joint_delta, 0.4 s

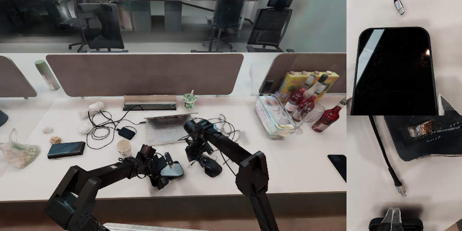R joints 35 136 121 -74 -11 97, 362 -14 49, -12 17 -98, -88 -47 3, 0. L joints -22 93 45 -12 22 34, 296 107 32, 25 -53 -81, -88 -47 3, 82. Camera -52 51 815, 69 4 -73, 7 -100 1

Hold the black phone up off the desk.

R505516521472501368524 L500500500500501500459
